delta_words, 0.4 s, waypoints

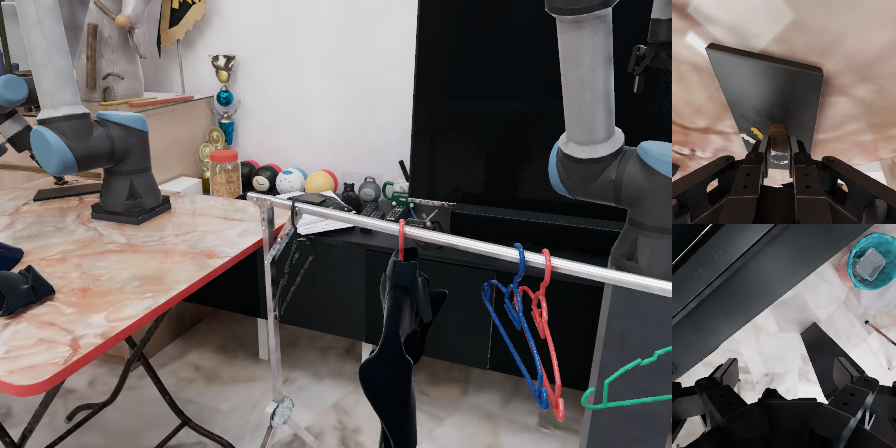R 718 177 1397, -2 100 -1, 48 0 -87, 85. L -788 449 1689, 52 84 15, -42 10 90, 16. Camera 1229, 0 33 94, 100 0 0

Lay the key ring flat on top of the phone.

L down 13 near 1 tipaway 0 close 16
